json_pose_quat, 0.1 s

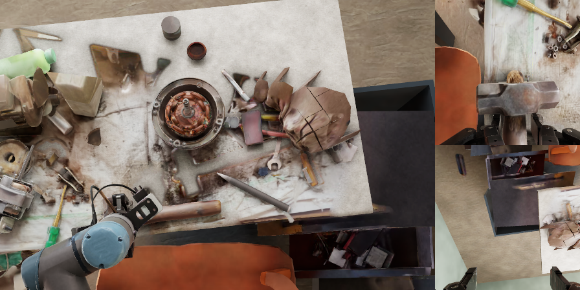R 375 -504 433, 48 -1 -88, 1 100 0, 88. L 340 197 32, 20 4 -98, 96 17 21, 41. Camera 274 -12 1276, 20 1 -98, 5 -100 0
{"right": {"position": [0.375, -0.504, 0.433], "rotation": [0.247, 0.005, 0.969, -0.001], "gripper": 0.088}, "left": {"position": [0.340, 0.197, 0.032], "rotation": [0.064, 0.637, 0.764, 0.081], "gripper": 0.041}}

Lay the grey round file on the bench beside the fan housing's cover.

{"left": {"position": [0.336, 0.194, 0.070], "rotation": [0.067, 0.637, 0.764, 0.080]}}
